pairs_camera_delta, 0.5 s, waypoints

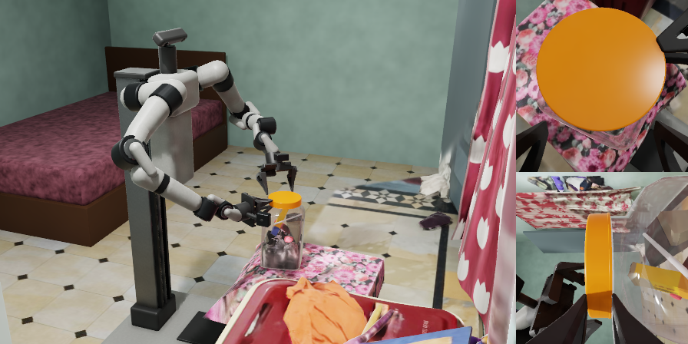R 37 106 1799, 80 -19 57, -1 94 33, 20. L 75 63 1884, 17 94 -29, -96 9 -26, 88. Camera 950, 0 -94 -34

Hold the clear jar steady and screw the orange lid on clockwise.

R: position x=-2 y=+2 z=-1 rotation rx=-0.1 ry=+0.0 rz=-0.1 grip=-14 | L: position x=+0 y=+2 z=+0 rotation rx=+0.0 ry=+0.3 rz=+0.4 grip=+2
